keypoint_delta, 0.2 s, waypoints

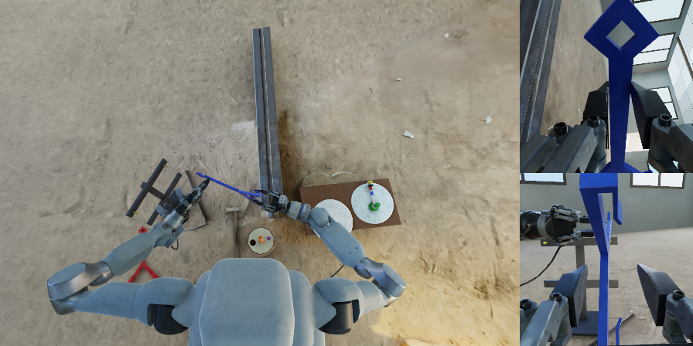R -33 1128 327, -94 -7 34, 34 0 94, 45. L -243 1108 391, 59 2 80, 11 -99 -6, 18. Camera 1516, -1 93 36, 100 1 0

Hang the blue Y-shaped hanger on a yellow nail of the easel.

R480497508498497497502496506 L505497501489517507494483504
